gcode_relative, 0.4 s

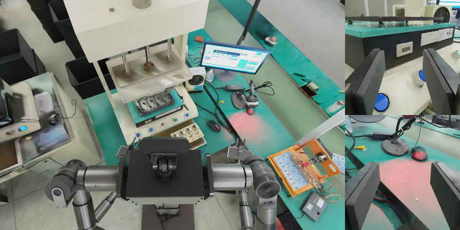R 320 -492 144, 94 -30 -16, -28 -95 12, 36. L 342 203 118, 93 -36 7, -36 -93 0, 26. Camera -172 -17 1401, 48 -2 -88, -1 -100 1

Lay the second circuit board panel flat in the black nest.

T1 G91 G1 X34.2 Y120.3 Z-31.7 A3.9 B6.3 C19.1 S35.9
T2 G91 G1 X0.0 Y0.0 Z0.0 A0.0 B0.0 C0.0 S25.7
